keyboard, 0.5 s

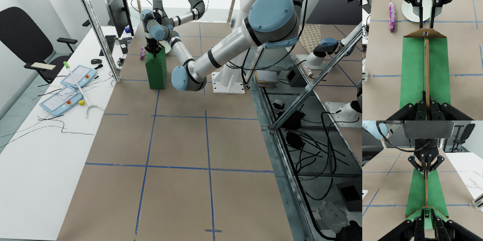R -191 699 1268, -4 71 -71, -100 0 5, 19. L -198 724 1107, 1 98 18, 100 0 -5, 6. Camera 996, 1 83 57, 100 -1 0

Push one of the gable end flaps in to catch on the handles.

R> a1 f2 s5 x1 L> x6
